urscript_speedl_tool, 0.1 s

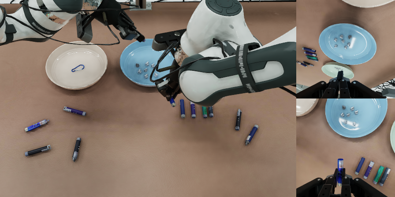R 69 749 510, -21 97 8, 90 16 40, 13. L -19 713 695, 66 76 0, -20 17 97, 2. Camera 854, 1 83 55, 100 -1 0

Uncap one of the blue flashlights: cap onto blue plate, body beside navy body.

speedl(in_tool([0.000, 0.008, 0.038, -0.28, -0.23, 0.66]), a=5) # right
rq_move(254) # right
speedl(in_tool([0.031, 0.063, 0.086, -0.24, 0.02, -0.66]), a=5) # left
rq_move(255) # left
